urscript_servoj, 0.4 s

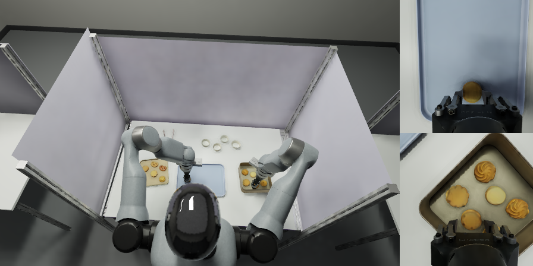R joints -135 -66 33 92 102 -16 -14, 421 -343 15, 1 0 -100, 77 -64 0, 54. L joints 142 82 -57 -90 -87 30 18, 431 83 25, 0 0 -100, -100 -5 0, 38. Camera -142 -19 1387, 56 3 -83, 6 -100 1
servoj([-2.3645, -1.1533, 0.5844, 1.6037, 1.7883, -0.2844, -0.2430]) # right
rq_move(121) # right
servoj([2.4833, 1.4291, -1.0027, -1.5721, -1.5111, 0.5271, 0.3079]) # left
rq_move(159) # left

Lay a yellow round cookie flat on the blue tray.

servoj([-2.3577, -1.1530, 0.5832, 1.6078, 1.7935, -0.2872, -0.2429]) # right
rq_move(133) # right
servoj([2.4953, 1.4299, -1.0026, -1.5639, -1.5087, 0.5257, 0.3046]) # left
rq_move(168) # left
